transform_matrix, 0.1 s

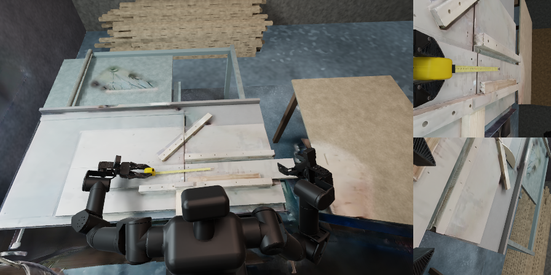R 372 -433 237, 74 32 -59, 41 -91 1, 108. L 423 295 63, 3 -93 -36, -100 -4 1, 32. Camera -137 3 1248, 55 -4 -84, -6 -100 0
right matrix: 0.530 0.407 0.744 0.372 0.248 -0.913 0.323 -0.433 0.811 0.013 -0.585 0.237; gripper: 0.108
left matrix: 0.023 -0.999 0.033 0.423 -0.358 -0.039 -0.933 0.295 0.934 0.010 -0.358 0.063; gripper: 0.032

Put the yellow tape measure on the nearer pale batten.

left matrix: 0.012 -0.999 0.041 0.422 -0.337 -0.042 -0.941 0.286 0.942 -0.002 -0.337 0.107; gripper: 0.000
